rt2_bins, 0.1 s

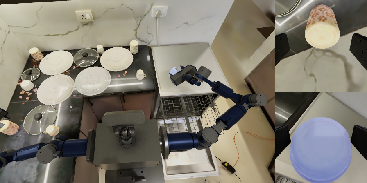R 506 -351 199, 78 6 -62, 35 -86 36, 86. L 202 802 150, 20 37 -91, -88 48 0, 86. Camera -167 -45 1032, 53 -2 -85, -6 -100 -1

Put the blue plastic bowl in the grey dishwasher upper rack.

0 99 118 109 134 141 123 33 128 128 128 128 128 128 0
